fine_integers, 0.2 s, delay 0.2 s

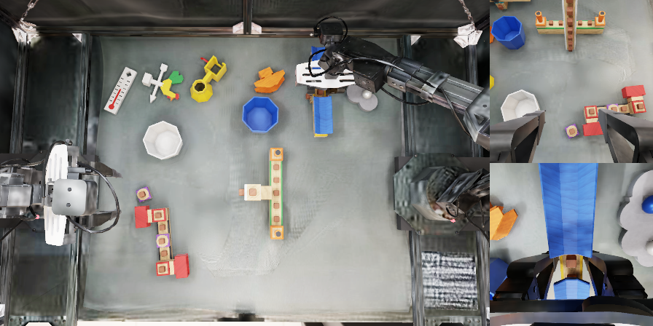R 256 -183 47, 0 0 -100, 0 -100 0, 31. L -6 236 270, 0 -58 -81, -100 0 0, 55. Camera -8 10 864, 10 -1 -100, 1 -100 1
25602,-18327,4706,-31372,-67,29,3135,-575,23628,26991,18695,-18684,6005,5506

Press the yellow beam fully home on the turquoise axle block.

25828,-18035,8388,-31201,-142,-329,1766,-594,23636,26976,18703,-18685,5991,5520
